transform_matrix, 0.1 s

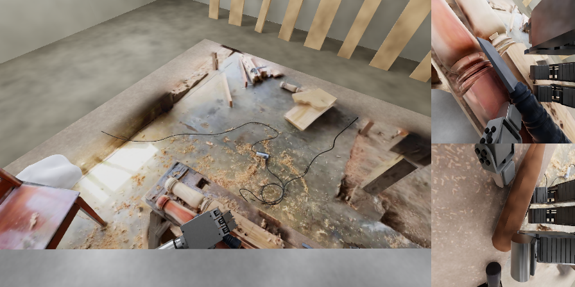R 153 -466 12, 0 0 -100, -69 73 0, 32, tips -59 -69 134, -66 -108 131, -42 -126 130, -6 -90 64. L 268 -10 88, 20 -14 -97, 77 -59 24, 30, tips -57 88 123, -60 125 120, -35 144 124, -11 105 32. Base. Camera 61 2 861, 61 0 -79, 0 -100 0
right matrix: -0.728 -0.686 0.000 0.153 -0.686 0.728 0.000 -0.466 0.000 -0.001 -1.000 0.012; gripper: 0.032; thumb: -0.059 -0.069 0.134; index: -0.066 -0.108 0.131; middle: -0.042 -0.126 0.130; ring: -0.006 -0.090 0.064
left matrix: 0.611 0.767 0.197 0.268 0.792 -0.594 -0.141 -0.010 0.009 0.242 -0.970 0.088; gripper: 0.030; thumb: -0.057 0.088 0.123; index: -0.060 0.125 0.120; middle: -0.035 0.144 0.124; ring: -0.011 0.105 0.032
base: 0.000 0.000 0.000

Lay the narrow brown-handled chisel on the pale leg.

right matrix: -0.728 -0.686 -0.003 0.153 -0.686 0.728 0.000 -0.466 0.002 0.001 -1.000 0.011; gripper: 0.011; thumb: -0.059 -0.072 0.132; middle: -0.038 -0.117 0.124
left matrix: 0.612 0.766 0.199 0.268 0.791 -0.593 -0.150 -0.012 0.003 0.249 -0.969 0.093; gripper: 0.046; thumb: -0.057 0.084 0.127; index: -0.063 0.132 0.123; middle: -0.041 0.158 0.128
